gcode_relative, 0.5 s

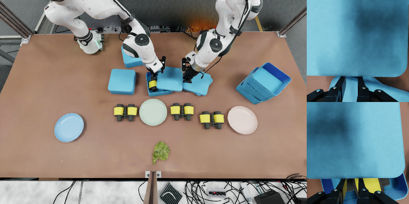R 331 26 108, 1 20 -98, 100 -10 -1, 24. L 351 236 89, -3 -23 -97, -100 8 1, 24. Camera 823 19 936, -33 -1 -94, 0 100 -1

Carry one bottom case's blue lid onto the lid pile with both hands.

T1 G91 G1 X-16.1 Y68.2 Z0.7 A1.6 B-0.4 C-10.5 S24.1
T2 G91 G1 X11.5 Y57.0 Z-2.7 A-2.7 B0.4 C-10.7 S23.6
